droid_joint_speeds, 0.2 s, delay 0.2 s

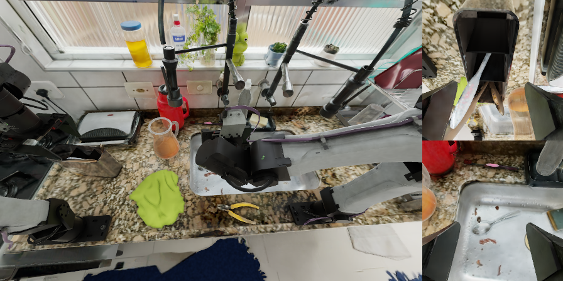R joints 79 94 63 -19 66 50, 210 -65 167, 94 8 -32, 8 -100 -2, 86. L joints 16 82 72 -80 -2 -66, 219 432 163, 0 3 -100, 99 -14 -1, 87. Camera -83 0 561, 60 -7 -79, -7 -100 3

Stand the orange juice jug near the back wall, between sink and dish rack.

[0.11, 0.41, 0.53, -0.05, 0.01, -0.03, 0.00, 0.00, 0.00, 0.00, 0.00, 0.00, 0.00, 0.00]
